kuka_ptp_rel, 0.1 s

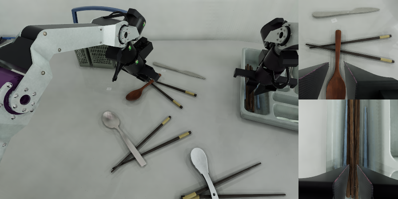R joints -5 129 95 -41 3 14, 481 -344 35, 25 -8 -96, -31 -95 0, 15. L joints -25 144 124 -42 7 14, 529 21 59, 37 -31 -88, -64 -77 0, 25. Camera 28 -1 467, 70 0 -72, 0 -100 0

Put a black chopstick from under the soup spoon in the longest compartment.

R: PTP_REL {A1 -0.06, A2 -0.64, A3 0.79, A4 -1.69, A5 -0.03, A6 -0.06}
R: GRIP(14.2)
L: GRIP(25.8)
